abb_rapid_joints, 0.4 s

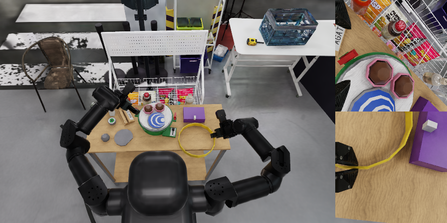R joints -73 -76 78 -101 -112 63 -26, 452 -356 143, 31 13 -94, 23 -97 -5, 4. L joints -80 37 -66 -83 54 75 -27, 612 158 246, 35 -36 -87, -74 -67 -2, 88. Camera -147 -31 1361, 54 -1 -84, -2 -100 1
T_ROB_R: MoveAbsJ [-72.8,-75.8,78.3,-100.6,-112.4,63.0,-25.5], vmax, fine, tool0;
T_ROB_R: g_MoveTo 3.9;
T_ROB_L: MoveAbsJ [-80.1,37.2,-66.0,-82.7,53.9,75.1,-26.9], vmax, fine, tool0;
T_ROB_L: g_MoveTo 88.3;

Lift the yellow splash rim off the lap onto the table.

T_ROB_R: MoveAbsJ [-71.9,-75.7,78.8,-100.9,-111.3,61.6,-24.9], vmax, fine, tool0;
T_ROB_R: g_MoveTo 0.0;
T_ROB_L: MoveAbsJ [-83.9,30.1,-70.0,-77.1,51.6,76.5,-30.5], vmax, fine, tool0;
